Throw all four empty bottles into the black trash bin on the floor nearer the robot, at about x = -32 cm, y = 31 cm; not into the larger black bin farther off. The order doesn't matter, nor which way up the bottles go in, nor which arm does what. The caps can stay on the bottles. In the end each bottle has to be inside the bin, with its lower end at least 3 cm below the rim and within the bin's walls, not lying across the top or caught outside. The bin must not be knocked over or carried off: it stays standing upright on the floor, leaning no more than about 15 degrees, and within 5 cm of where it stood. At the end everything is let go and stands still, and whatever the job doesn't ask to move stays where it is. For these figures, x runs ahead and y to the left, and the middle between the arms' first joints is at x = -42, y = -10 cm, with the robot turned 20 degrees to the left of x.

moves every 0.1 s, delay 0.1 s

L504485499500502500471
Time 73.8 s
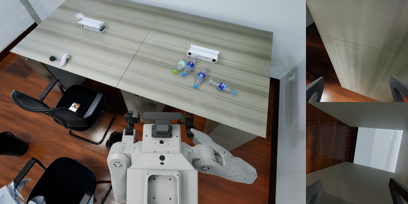C562 R573828402503539592500408539090e643785273 L451827407504539592600502495083e449814248

R503501500 L507471499499503500471
R504501500 L511452501500505500485
R503501500 L513445503500507500500
R502501500 L515439507501507499500
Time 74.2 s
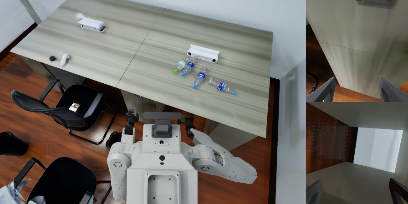C562 R573828402503539592500408539090e643785273 L455813406510541591599501489060e447815251

L516438508501507499500
L517438511501507500500
L515438514502507500500
L516439519502506500500
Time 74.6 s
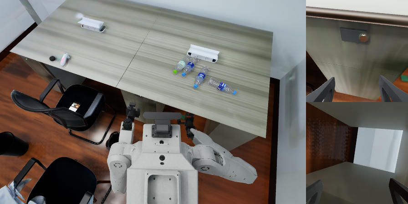C562 R573828402503539592500408539090e643785273 L462790408519541589598499479060e439818264

L516440521501506501500e356469590
L525440527498509502500e356458612
L535433535497512503500e363448637
L529440532497510504500e376446626
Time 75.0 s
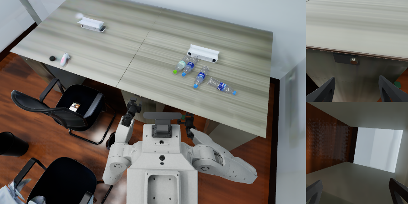C562 R573828402503539592500408539090e643785273 L467778413525537589597497474060e420817280

L532446535496510505500e395444626
L534454538496510506500e414444624
L538459541495510506500e433446622
L532465537496508506500e443447607
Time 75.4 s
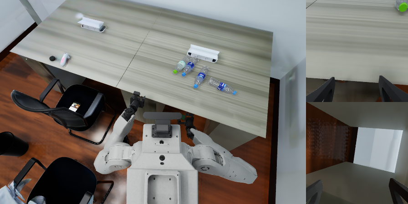C562 R573828402503539592500408539090e643785273 L476769418532537587594497466060e405812300

L535468540496508505500e457450604
L539470543497508505500e469452602
L542472547497508505500e481454599
L537476542498506504500e482456587
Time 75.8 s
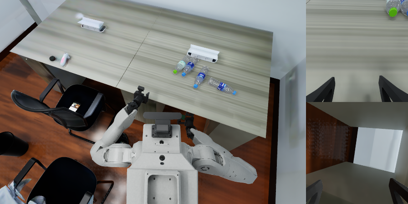C562 R573828402503539592500408539090e643785273 L485764425538540584591498459060e399804320

L540478544499506504500e489457584
L543480546499507503500e496458581
L545482548499507503500e502460578
L539485542499506502500e500461567
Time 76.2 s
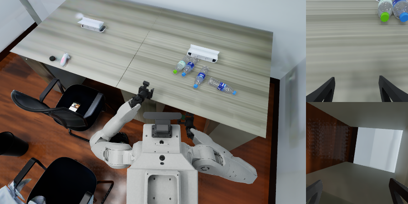C562 R573828402503539592500408539090e643785273 L495761433542542580589499454060e398797336

L540487543500506502500e504462564
L541489544500506502500e507464560
L542491545500506501500e512465557
L535491536501505500500e508468547
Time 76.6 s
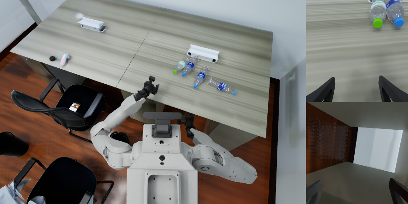C562 R573828402503539592500408539090e643785273 L504761441545543578586500450060e399790349

L535493535501505500500e510470543
L535494534501505500500e514473540
L534494533501505500500e518477537
L523492523
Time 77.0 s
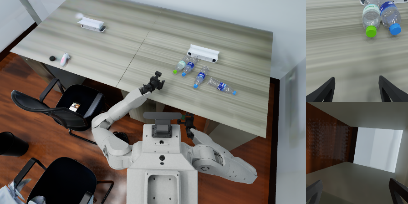C562 R573828402503539592500408539090e643785273 L517762452551544574583500444060e402781361

L521495520501502500500
L525501521500503500500e513483522
L528505522499504500500e513480524
L522497519
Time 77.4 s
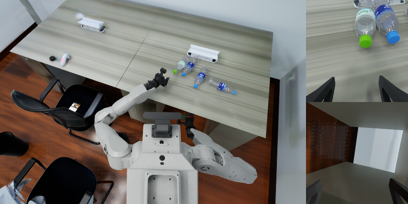C562 R573828402503539592500408539090e643785273 L527765460554545571579500439060e408776369

L516491518502501499500
L515498513e508488513
L513503509500502500500e504487512
L509499509
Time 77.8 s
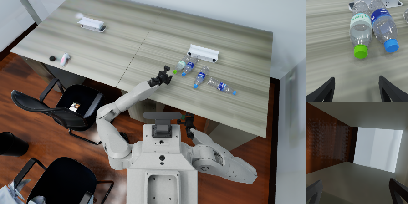C562 R573828402503539592500408539090e643785273 L532766463555545570578501438060e411772374

L506494510
L508497507
L509499505500501499500e503490508
L509500505e501487509
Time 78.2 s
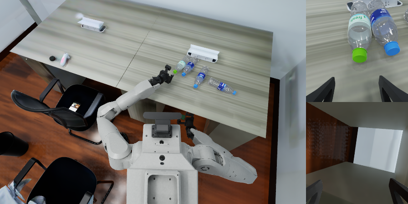C562 R573828402503539592500408539090e643785273 L535767466556544570578500437060e412770376

L506497506
L503493506
L502496504
L502497502
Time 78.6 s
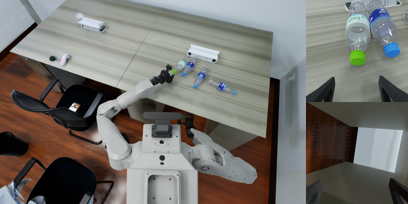C562 R573828402503539592500408539090e643785273 L535766467556544570578501437060e413768377

L502497501
L502497501
L502497501
L502497501
L501498501
hold
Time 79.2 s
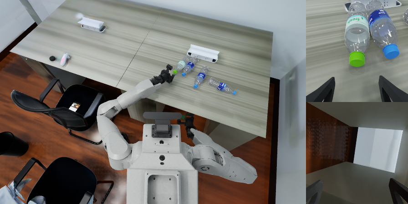C562 R573828402503539592500408539090e643785273 L536766467556544570578501437060e413767378

hold
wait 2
L505505507
L510510514
L515514518
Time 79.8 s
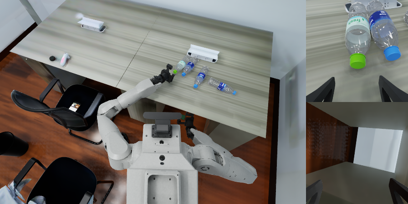C562 R573828402503539592500408539090e643785273 L538768472556543570578500438060e416768379

L518517518
L517516517
L515514516
L512510512
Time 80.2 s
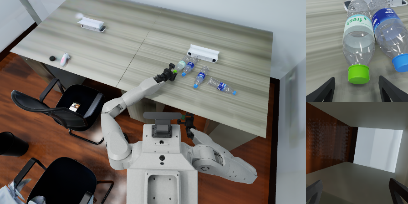C562 R573828402503539592500408539090e643785273 L543773478556544570578500438060e422768381

L510509509
L506505504500501500460
L503503501500501500460
L500501500500501501460
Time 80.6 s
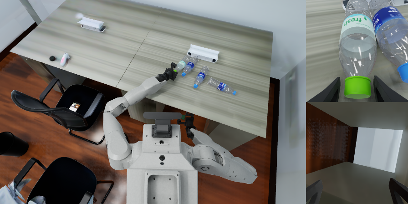C562 R573828402503539592500408539090e643785273 L546775480557544570578499437035e425768382

L500501500500500501466
L499501500500500500466
L500501500500500500466
L498491497
L496480495500501500490
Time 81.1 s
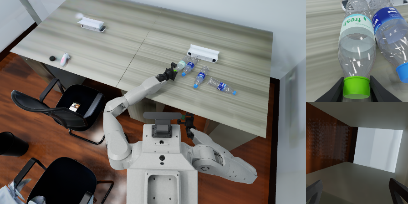C562 R573828402503539592500408539090e643785273 L546775480557544570578500437035e425767383

L490469488500503500490
L485462482501504498490
L475465478501504499490
L472473473500505499490
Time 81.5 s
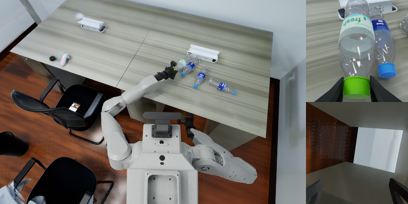C562 R573828402503539592500408539090e643785273 L542761473561543567574500433035e419764382

L479483477500505499490
L485490486
L489495492500501500490
L493497492e487489498
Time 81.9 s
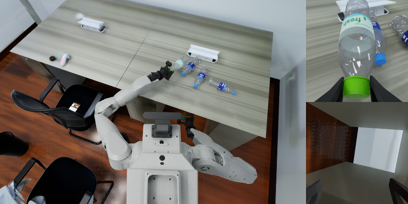C562 R573828402503539592500408539090e643785273 L535756467564542564571500430035e409761379

L495495492500502500490e487488499
L494493494
L492491497
L493494496500501500490
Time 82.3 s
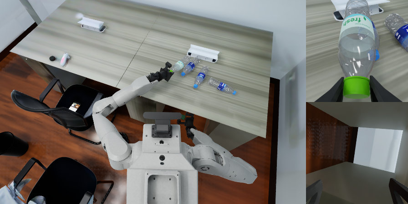C562 R573828402503539592500408539090e643785273 L534755463566542562569499428035e406759379

L495497495e490490499
L496497497e492491499
L497496500
L499497501
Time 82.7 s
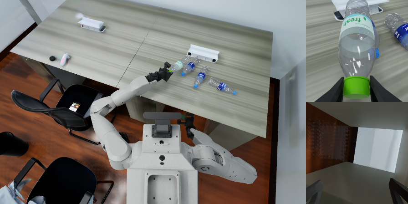C562 R573828402503539592500408539090e643785273 L533754462566543561568499427035e404757378

hold
hold
L491498488500503499490
L482498475500507498490
L481499480500505498490
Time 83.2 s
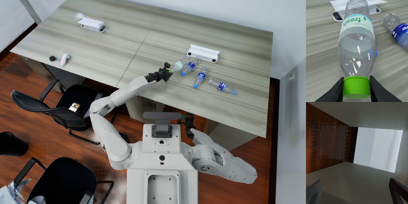C562 R573828402503539592500408539090e643785273 L532752456571541557564498423035e400756376

L477503483500504499490
L477505477500506499490
L478504467500509499490
L480504481500505500490
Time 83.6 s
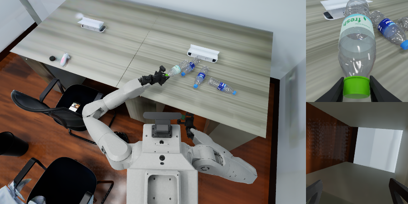C562 R573828402503539592500408539090e643785273 L524752446577539550555496417035e390754369

L479505484499504499490
L477504478500506499490
L477505469499509498490
L479505481500505500490
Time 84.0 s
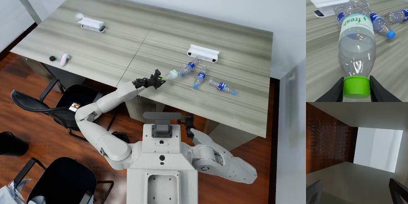C562 R573828402503539592500408539090e643785273 L517753437583538541547495412034e380752361

L479507483500504500490
L478508476500506498490
L478509468498509497490e477499468
L480509481499505500490e484501476
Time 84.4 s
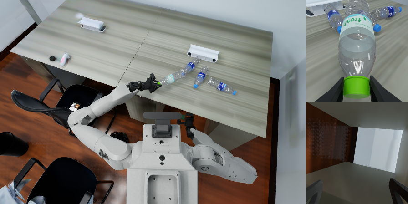C562 R573828402503539592500408539090e643785273 L508755427587536533537494407034e371750351

L480511483499504500490
L480511475499507498490
L479511468499509498490
L480511481499504500490
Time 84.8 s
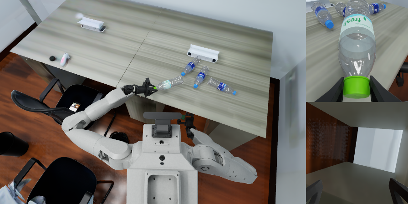C562 R573828402503539592500408539090e643785273 L500757418591534524528493404034e364748342

L481511482499505500490
L480511476499509499490
L477515471498510499490
L481512481499505500490
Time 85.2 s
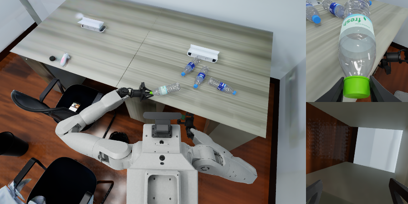C562 R573828402503539592500408539090e643785273 L494760410594532513517491402034e360744334

L480512483501506502490
L478512478503510503490
L475513477503511503490
L471516481505510506490e492493478
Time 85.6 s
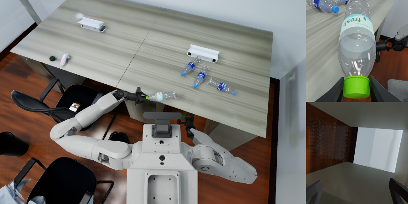C562 R573828402503539592500408539090e643785273 L486764402594534502504496400034e356741327

L469516482507511507490e493493479
L477515487505508505490
L477517487504507506490
L474517484506510508490
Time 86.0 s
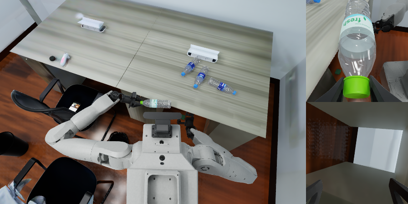C562 R573828402503539592500408539090e643785273 L476769396590542493490506401034e353738321

L477515486504508507490
L476516488502507508490
L474519486503510510490
L478517488502508509490
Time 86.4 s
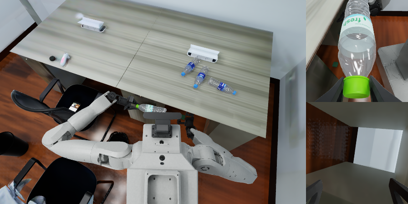C562 R573828402503539592500408539090e643785273 L467776390583554483474510404034e352735317

L478517491503507509490
L475520489504509512490
L481516492503506510490
L482514492503504509490
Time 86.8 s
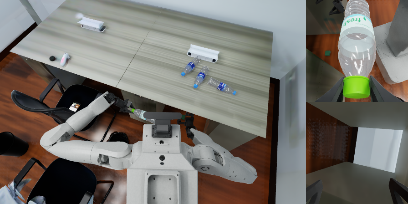C562 R573828402503539592500408539090e643785273 L457783387571567479462511408034e351733314

L478518488505507512490
L480516489504506510490
L483515488503504508490
L479520485504505510490
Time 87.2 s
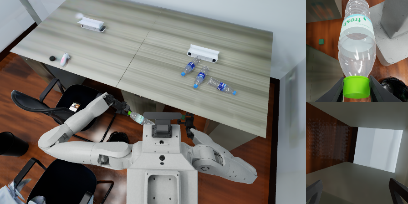C562 R573828402503539592500408539090e643785273 L449790383559578479454512412034e350731311

L478521484504505511490
L478521484503505510490
L476522484503506512490
L477522484502505511490
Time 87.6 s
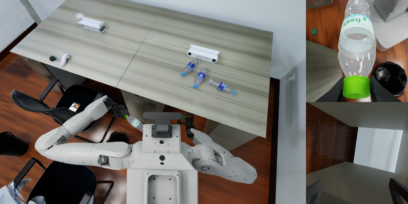C562 R573828402503539592500408539090e643785273 L441797379546587481446510416034e349728307

L477523485501505511490
L475525485501505512490
L477524486501504512490
L478524487502503511490
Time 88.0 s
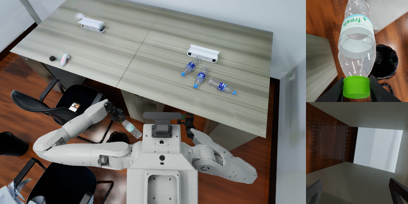C562 R573828402503539592500408539090e643785273 L431806375530594482439504421034e348727304

L477526489502502511490
L475528488502501512490
L485518491501500507490
L484517494501500506490
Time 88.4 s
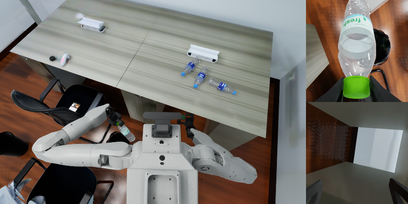C562 R573828402503539592500408539090e643785273 L422816372514598486437498422034e348726302

L477521497503500508490
L470526496503500511490
L479519494501500507490
L480519497502500507490
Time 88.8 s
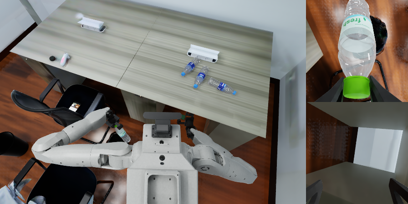C562 R573828402503539592500408539090e643785273 L414824371504599490437494423034e348726301

L476523499503500509490
L472527498502500510490
L481520497500500506490
L484521498502500506490
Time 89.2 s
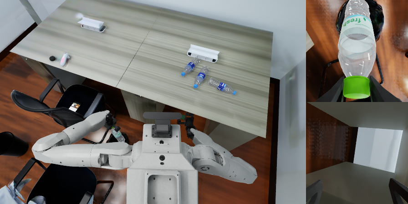C562 R573828402503539592500408539090e643785273 L402832372491599495438490422034e348727300

L483527499504501507490
L481533495503501508490
L486525493501500506490
L491525493502500505490
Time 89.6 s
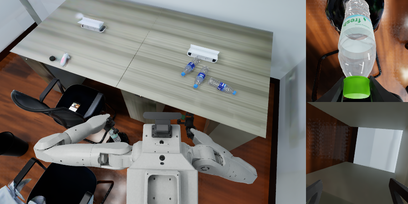C562 R573828402503539592500408539090e643785273 L396841372482598499438488422034e348730301

L493530491504500505490
L494537486504500505490
L495528486502499503490
L497526489502499502490
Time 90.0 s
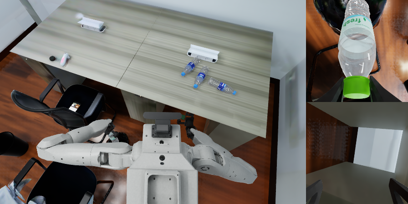C562 R573828402503539592500408539090e643785273 L393853368476597505439489422034e349733302

L497530491504498502490
L497537490504498503490
L500529486
L501528490501500501490e504520499
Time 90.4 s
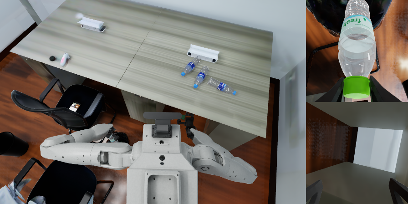C562 R573828402503539592500408539090e643785273 L391864365472596509442491419034e350738303

L500532495503499502490e505524499
L499543492504499502490e508531500
L500545481e507528500
L503547479499499501490e509530501
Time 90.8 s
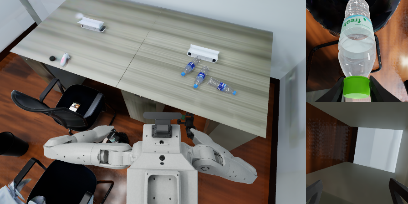C562 R573828402503539592500408539090e643785273 L391873366471595514442494419034e352745303

L503540487500499501490
L503533496
L502527497502500501490
L501516496
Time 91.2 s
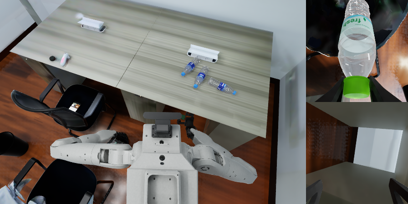C562 R573828402503539592500408539090e643785273 L391885364469594516443495418034e354754304

L502514494
L500514496
L500514498
L502513496
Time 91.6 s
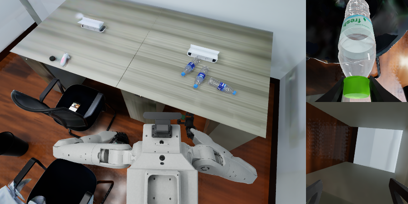C562 R573828402503539592500408539090e643785273 L391890364469594516443495418034e356757305

L502512495
L502511496
L502510496
L502509497
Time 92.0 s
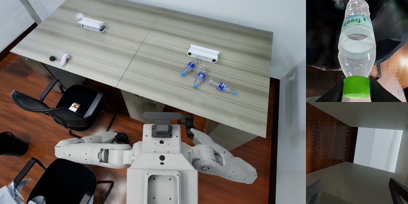C562 R573828402503539592500408539090e643785273 L391893364469594516443495418034e357760305

L501508496
L501506496
L501504496
L501502496
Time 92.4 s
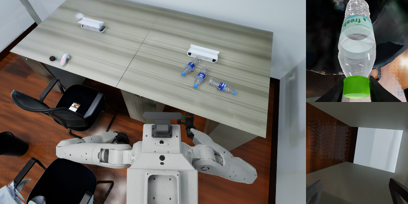C562 R573828402503539592500408539090e643785273 L391895364469594516443495418034e358761305

L501502496
L501502497
L500502497
hold
hold
